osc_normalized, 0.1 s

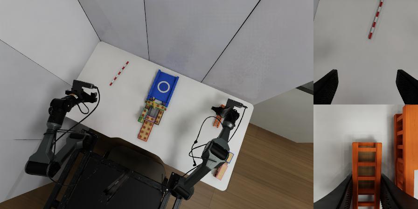R 520 -398 16, 26 0 -97, 0 -100 0, 31. L 248 364 236, 52 9 -85, 15 -99 0, 76. Camera 153 -96 1151, 20 10 -97, 42 -91 0

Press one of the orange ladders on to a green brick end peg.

[0.001, 0.003, 0.044, 0.000, 0.000, 0.000, 1.00, 0.000, 0.000, 0.000, 0.000, 0.000, 0.000, -0.55]
